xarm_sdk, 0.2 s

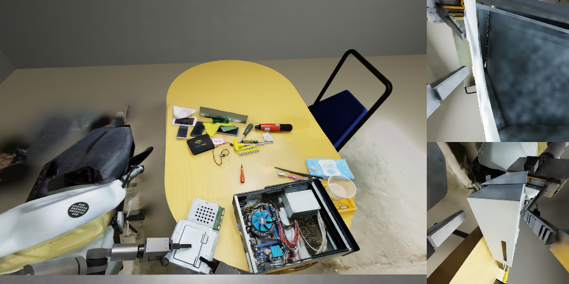R 215 29 18, 48 79 -39, 20 33 92, 78. L 264 116 22, 12 -91 -40, -6 40 -91, 78. Base. Camera 84 1 866, 64 1 -77, 0 -100 -1
right.set_servo_cartesian([215.4, 29.4, 18.1, 112.8, 0.2, 148.7])
right.set_gripper_position(846)
left.set_servo_cartesian([263.6, 115.6, 22.0, -113.8, -0.5, -172.1])
left.set_gripper_position(849)
base.move(0.0, 0.0, 0.0)

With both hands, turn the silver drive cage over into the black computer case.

right.set_servo_cartesian([218.0, 33.1, 17.5, 112.9, 0.1, 148.6])
left.set_servo_cartesian([265.9, 114.3, 21.8, -113.9, -0.4, -171.5])
left.set_gripper_position(850)
